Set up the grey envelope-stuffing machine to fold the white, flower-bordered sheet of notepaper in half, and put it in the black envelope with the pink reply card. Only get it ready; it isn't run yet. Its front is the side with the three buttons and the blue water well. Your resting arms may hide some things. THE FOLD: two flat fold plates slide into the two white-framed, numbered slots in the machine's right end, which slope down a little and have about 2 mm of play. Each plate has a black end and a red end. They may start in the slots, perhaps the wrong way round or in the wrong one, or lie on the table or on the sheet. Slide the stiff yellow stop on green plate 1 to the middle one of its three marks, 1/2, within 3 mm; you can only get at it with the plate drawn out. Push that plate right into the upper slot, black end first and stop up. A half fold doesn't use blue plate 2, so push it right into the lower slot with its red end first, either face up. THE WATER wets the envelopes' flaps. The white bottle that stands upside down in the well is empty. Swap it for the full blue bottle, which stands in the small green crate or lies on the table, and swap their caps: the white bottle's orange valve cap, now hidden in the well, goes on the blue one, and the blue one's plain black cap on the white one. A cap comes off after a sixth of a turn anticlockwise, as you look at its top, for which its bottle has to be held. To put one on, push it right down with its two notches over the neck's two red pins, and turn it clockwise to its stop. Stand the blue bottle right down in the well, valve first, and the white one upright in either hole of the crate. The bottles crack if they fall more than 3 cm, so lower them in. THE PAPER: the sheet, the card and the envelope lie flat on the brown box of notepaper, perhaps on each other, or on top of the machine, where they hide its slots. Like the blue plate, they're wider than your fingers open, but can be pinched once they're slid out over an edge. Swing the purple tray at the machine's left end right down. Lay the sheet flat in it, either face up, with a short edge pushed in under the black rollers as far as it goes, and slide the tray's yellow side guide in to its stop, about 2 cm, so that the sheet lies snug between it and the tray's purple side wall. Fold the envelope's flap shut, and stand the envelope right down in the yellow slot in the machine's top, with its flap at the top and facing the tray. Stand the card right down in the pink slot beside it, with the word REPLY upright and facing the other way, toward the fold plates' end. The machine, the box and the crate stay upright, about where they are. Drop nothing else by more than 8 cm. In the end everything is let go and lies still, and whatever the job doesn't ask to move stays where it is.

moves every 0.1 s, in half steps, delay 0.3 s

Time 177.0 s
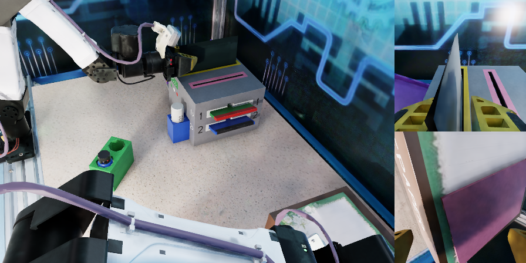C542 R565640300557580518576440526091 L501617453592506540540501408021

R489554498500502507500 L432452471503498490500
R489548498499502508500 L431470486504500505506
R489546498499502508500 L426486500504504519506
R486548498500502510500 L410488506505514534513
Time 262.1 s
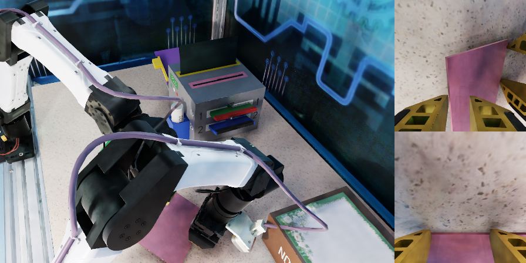C542 R507663350467593516458501409055 L486653359534593484584462461018

R491516504 L516488491496500495500
R491516504 L520482490
R491516504 L522478489
R491516504 L523474488496498495500
R491516504 L525470487496498495500
R491516504 L525468487495500494500
R490516503 L525472487495500494500
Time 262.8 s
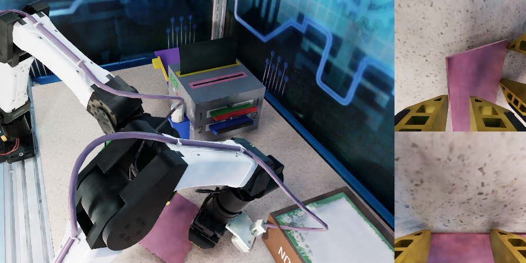C542 R507663350467593516458501409055 L487652359533593485585464460018

R491516504 L523478488496500495500
R488516504 L522484489
R488516504 L516494491
R486516505 L506508495
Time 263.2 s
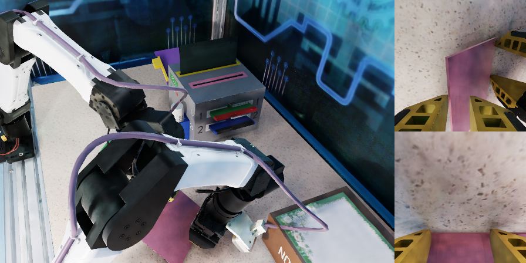C542 R507663350468593516458501409055 L490647358534593484584462461018

R486516505 L497518500504500509500
R486516505 L491522502507500512500
R485516506 L485526506509500516500
R485516506 L473534510511500519500
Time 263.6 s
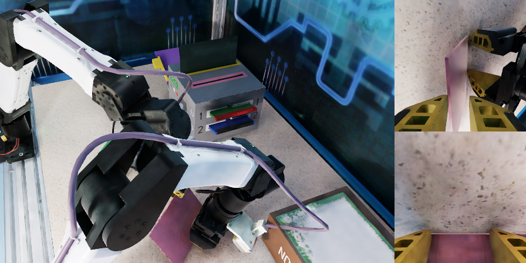C542 R508663350468594516458501409055 L496641355541589481581455463018

R485516506 L462542516511502522500
R485516506 L454546519512502523500
R485516506 L453546520513502525500
R485516506 L453546520513502525500
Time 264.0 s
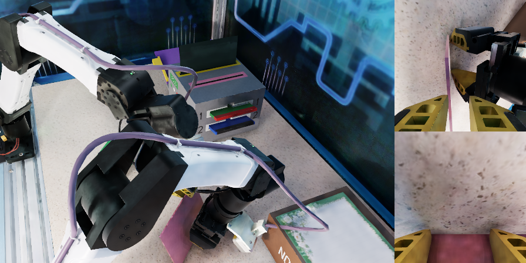C542 R508663350468594516458501409055 L500638353544587479580451464018

R484516505 L453546520513502525500
R485516506 L453546520512502523500
R485516506 L454546519512502523500
R485516506 L457544519512502523500
R485516506 L459542518511502522500
R485516506 L460540517511500519500
